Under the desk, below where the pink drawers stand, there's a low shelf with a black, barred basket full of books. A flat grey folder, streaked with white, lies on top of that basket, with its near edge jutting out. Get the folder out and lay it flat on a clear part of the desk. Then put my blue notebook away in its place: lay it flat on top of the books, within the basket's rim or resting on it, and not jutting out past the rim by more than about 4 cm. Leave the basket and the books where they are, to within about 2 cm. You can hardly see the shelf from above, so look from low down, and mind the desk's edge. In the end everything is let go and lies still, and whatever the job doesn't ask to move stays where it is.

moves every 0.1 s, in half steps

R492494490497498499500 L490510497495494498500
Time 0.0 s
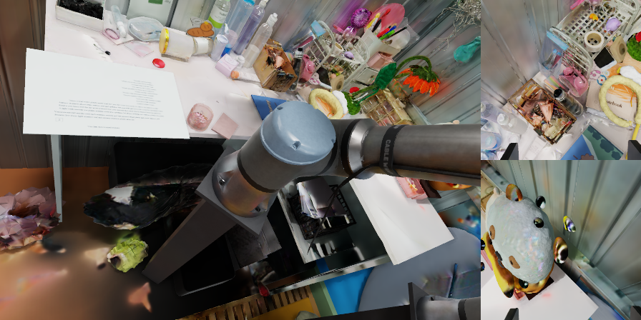C545 R752507341520588544591500459088 L588506418521588543589501455088

R482488479 L481520494489490493500
R460482455493494498500 L458544485476476486500
R440476435490492497500 L437564478465466479500
R422502420484488497500 L414584470453452470500
R409528414478484497500 L397598463445440465500
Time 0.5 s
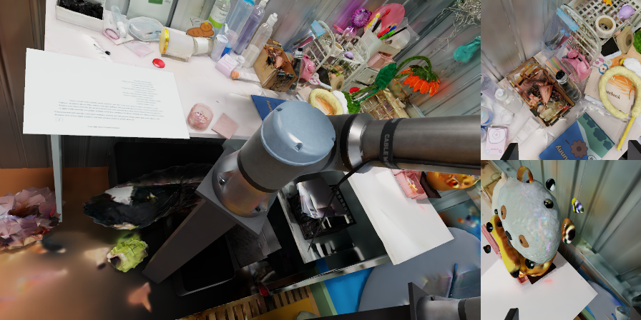C545 R745505334519590540593497462088 L581513416522591534594489468088

R398572425471482496500 L385604459441432460500
R392608437466480495500 L380606457440426458500
R388636462465480492500 L377606454441424456500
R386652480464480490500 L375604450443422455500
R384660498465480485500 L374602446444420452500
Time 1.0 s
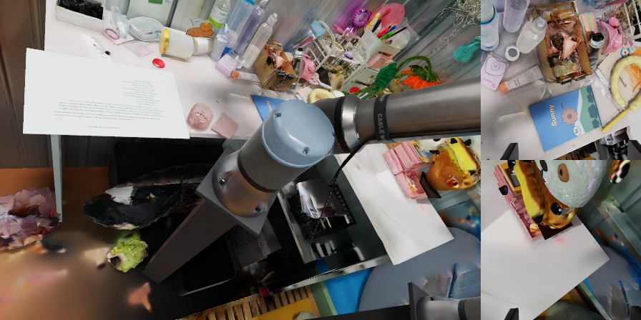C545 R729521326518595526596489473088 L562529409533593516593465512088

R381662507466480483500 L374600442444420452500
R377660513468478478500 L377600437446418452500
R372660517470478475500 L377598432448418451500
R368656518474476471500 L381598426450418450500
R365654515476474468500 L384598421451418448500
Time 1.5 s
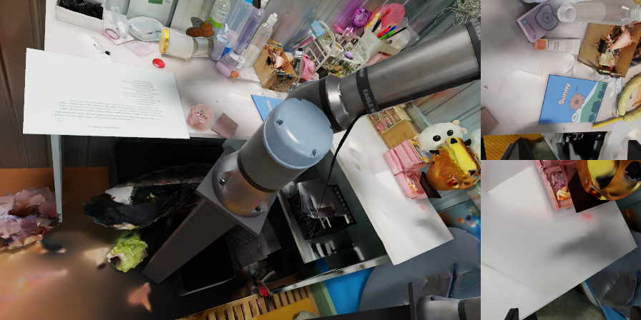C545 R710546329527596513596475487088 L543544400551585509566454559088

R360650513481472466500 L389598413453418447500
R359646509483472466500 L394598407452418445500
R356644502487470464500 L403598399454418444500
R354642498491468463500 L410598394455418442500
R354642490494466462500 L423600388459420440500
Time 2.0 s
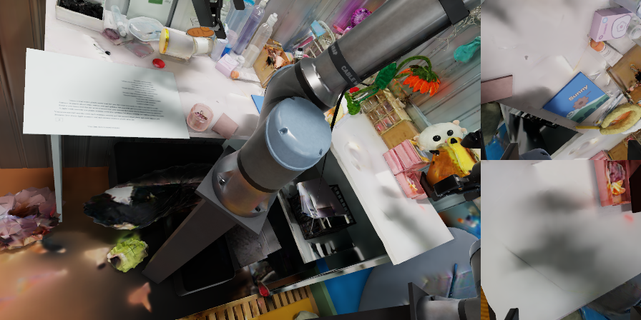C545 R688568330542590510590458504088 L527559386569571515521460589088

R354642485496464461500 L431600382460420438500
R356644478501462461500 L447602379462420437500
R357644471503460463500 L457602377465420434500
R362648465506458464500 L474596384468426437500
R366650460506458464500 L485590390473430438500
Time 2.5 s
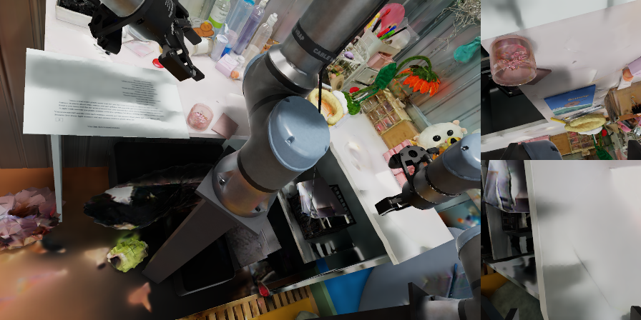C545 R666589327556580520578441521088 L519574368579551535471480594088

R374654452508456465500 L496574412479444448500
R379658448509456467500 L500558430485456459500
R392652448511458471500 L502538454490472472500
R401644451510460475500 L502522471494482483500
R422618461510468479500 L501512485497490491500
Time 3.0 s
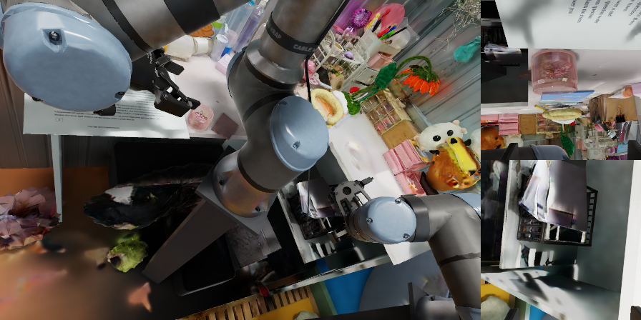C545 R648612320563569536560428534088 L519582358579538548449496586088

R439594467507474485500 L502506493499496496500
R460562478505482490500 L501504497
R476538486504490494500
R486520492501494497500
R492510496
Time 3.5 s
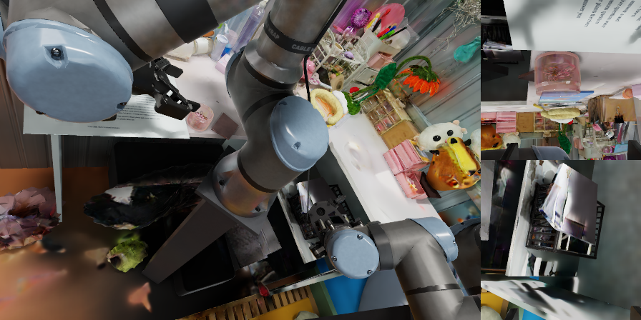C545 R643621317563565544553424537088 L519583358579537549448497585088

R495506498
R496502499
hold
hold
hold
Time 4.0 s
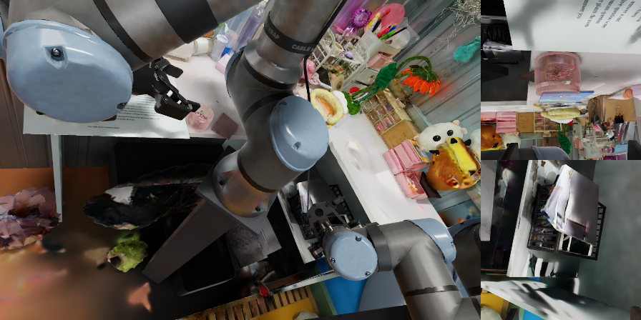C545 R642622317562565544553424537088 L519583358579537549448497585088

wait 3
R503512508503498497500
R503526514505496492500
R505558530513492484500
R506586545519488476500
R508618563529484468500
R509642576533480462500
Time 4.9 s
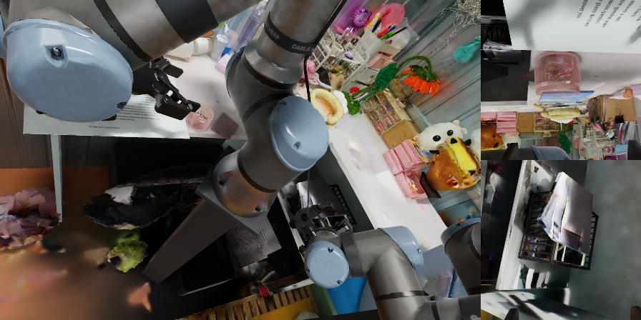C545 R642631322566555552543416534088 L519583358579537549448497585088

R513658587537478457500
R518668596539478454500
R531668603540482453487
R544666609542486453487
R554650606539490456477
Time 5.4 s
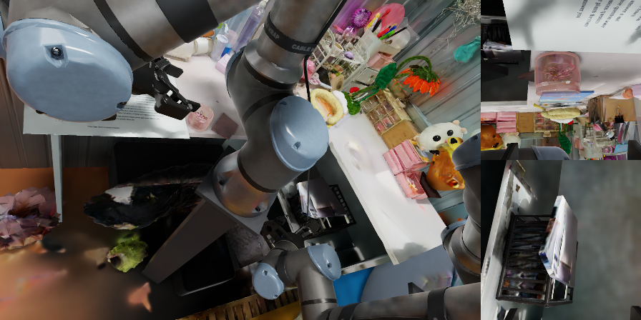C545 R645655336569526567519404518083 L519583358579537549448497585088

R561636601537494461477
R554608584529496468482
R548584568523498475486
R534556545515498484493
R522534526509500490495
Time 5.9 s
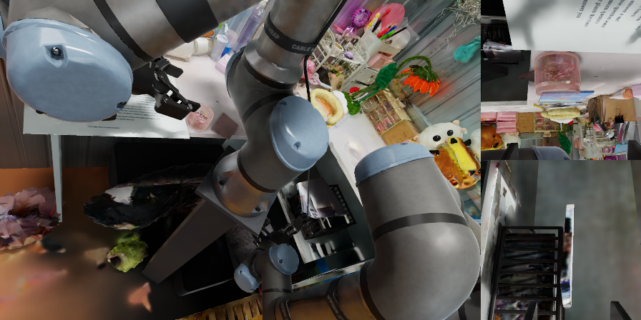C545 R652671348570505571504400504061 L519583358579537549448497585088

R514518514504500494500
R507508506
R505504502
hold
hold
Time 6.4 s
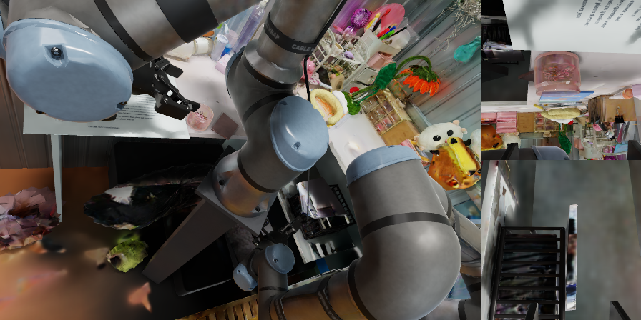C545 R653672350570503571502400502060 L519583358579537549448497585088

hold
hold
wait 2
R513498512500500500493
R527498526500500500493
R548498549501500502482
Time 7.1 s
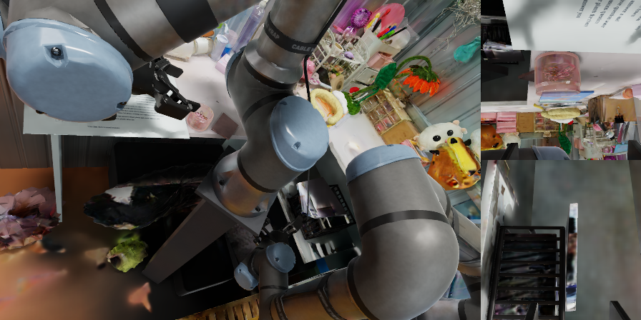C545 R655672351571503571501400502058 L519583358579537549448497585088

R567496567501500502482
R574498573500500500483
R574498573500500500485
R565500566500500500491
R560500559500500500494
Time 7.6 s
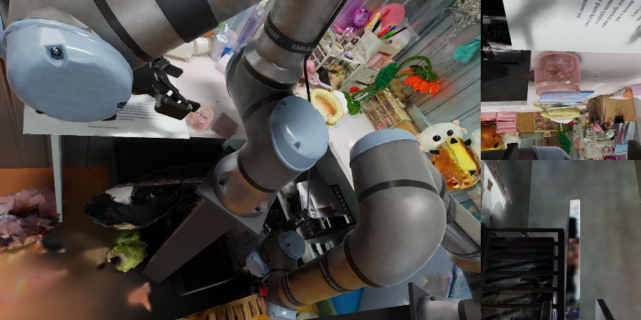C545 R665672361571503571502400502039 L519583358579537549448497585088

R543500542500500500461
R527500528500500500462
R514500516500500500463
R507500508500500500464
R503502503500500500475
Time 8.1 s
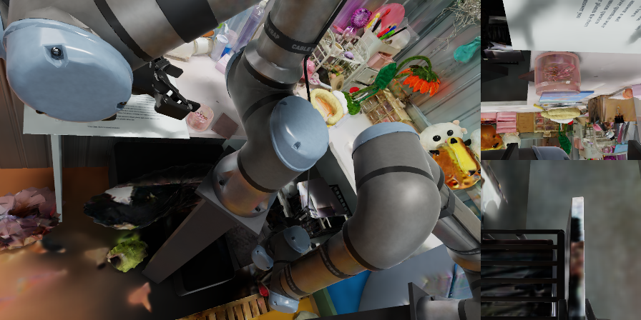C545 R669672365571503571502400502015 L519583358579537549448497585088

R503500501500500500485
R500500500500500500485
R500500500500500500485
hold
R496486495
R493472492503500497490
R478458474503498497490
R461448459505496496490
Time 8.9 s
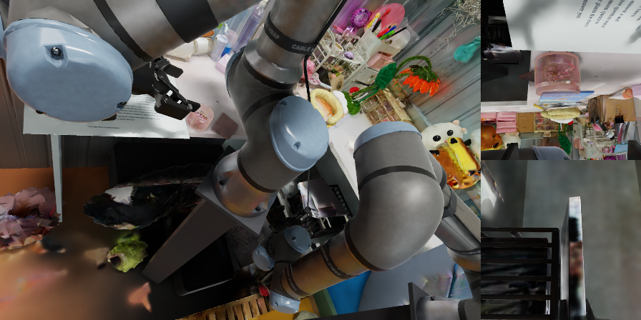C545 R669670364571502571501400501015 L519583358579537549448497585088

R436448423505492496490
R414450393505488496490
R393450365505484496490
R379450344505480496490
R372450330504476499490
